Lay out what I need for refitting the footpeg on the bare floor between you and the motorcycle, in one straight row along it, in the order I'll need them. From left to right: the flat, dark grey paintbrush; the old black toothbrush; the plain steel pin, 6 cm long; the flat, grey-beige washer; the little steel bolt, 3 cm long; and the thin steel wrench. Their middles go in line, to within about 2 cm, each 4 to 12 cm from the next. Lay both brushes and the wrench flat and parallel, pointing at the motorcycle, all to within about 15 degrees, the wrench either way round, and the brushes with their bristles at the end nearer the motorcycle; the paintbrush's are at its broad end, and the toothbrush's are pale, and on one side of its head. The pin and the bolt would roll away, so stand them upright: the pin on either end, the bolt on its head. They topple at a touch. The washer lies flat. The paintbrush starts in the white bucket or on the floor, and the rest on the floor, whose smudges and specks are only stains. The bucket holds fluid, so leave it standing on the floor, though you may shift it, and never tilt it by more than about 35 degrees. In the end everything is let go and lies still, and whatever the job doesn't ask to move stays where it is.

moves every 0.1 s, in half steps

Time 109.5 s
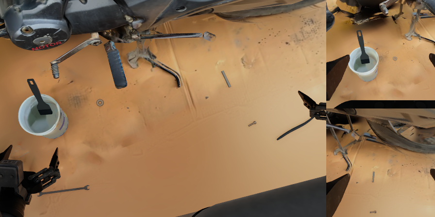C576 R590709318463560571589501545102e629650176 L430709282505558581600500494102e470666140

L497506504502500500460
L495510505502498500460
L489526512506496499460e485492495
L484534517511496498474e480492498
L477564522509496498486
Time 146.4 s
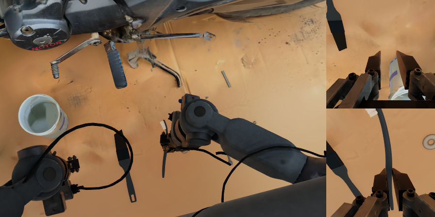C576 R501789284476596485597523491008e600701253 L437763273496599517403500477021e389636205

R419534467501470506492e450500555
R439534471499474506492e464492564
R469536490502482502492
R477532491500490500492
R488526491
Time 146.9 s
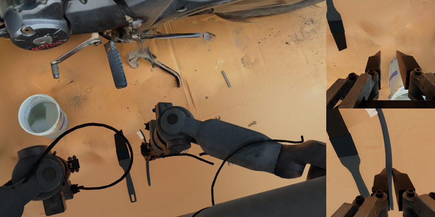C576 R489796279475595481596527506008e591700262 L437763273496599517403500477021e389636205

R493520496e496488538
R498514500e505484546
R505510507
R502506502
hold
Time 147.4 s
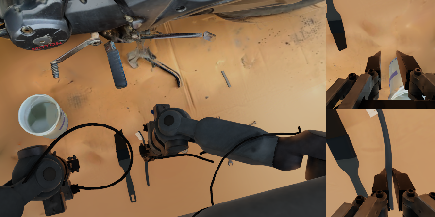C576 R489799279475595481596526507008e590699268 L437763273496599517403500477021e389636205

hold
hold
hold
R498498500500500500516
R498498500500500500516
R500492500500500500514
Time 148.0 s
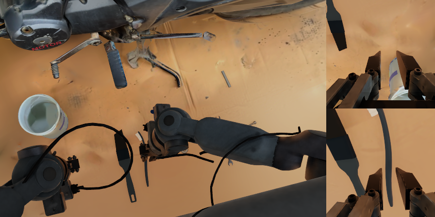C576 R489799279475595481596526507021e591698268 L437763273496599517403500477021e389636205

R502484502e511488527
R508468510502500500507e524482532
R520456522508498500506
R545448540516498499500
R564444558525498497500
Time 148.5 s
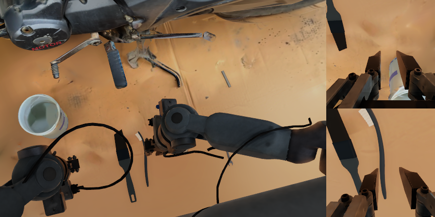C576 R495790285477597488597524509029e599695272 L437763273496599517403500477021e389636205

R591456582536498495500
R595464593542496496500
R607480594544496497500
R608490590543494499500e590466470
R613500587541494498500e586466461
